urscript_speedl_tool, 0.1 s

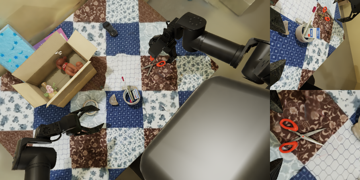R 127 961 349, -14 98 -14, -73 0 69, 95. L -154 863 27, 74 62 25, 32 0 -95, 62. Camera 1015, 0 98 17, 100 0 0

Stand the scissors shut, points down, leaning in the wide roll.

speedl(in_tool([0.022, 0.003, -0.002, 0.02, -0.01, -0.05]), a=5) # right
rq_move(0) # right
speedl(in_tool([0.000, 0.000, 0.000, 0.00, 0.00, 0.00]), a=5) # left
rq_move(89) # left
